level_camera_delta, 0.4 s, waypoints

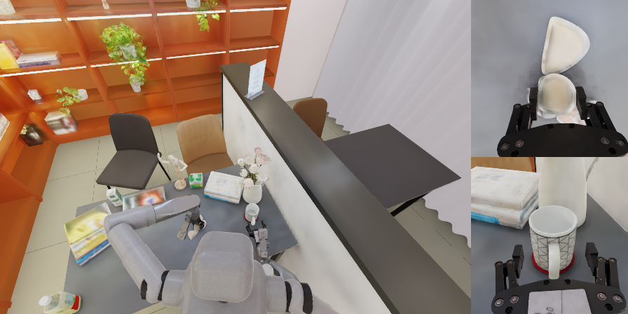R 144 1053 439, -10 16 98, 99 -1 11, 69. L -187 1144 465, 0 100 0, -90 1 44, 42. Camera 1176, 2 75 66, 100 -3 0

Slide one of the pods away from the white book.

R500500500500500500501 L366493459500465501458
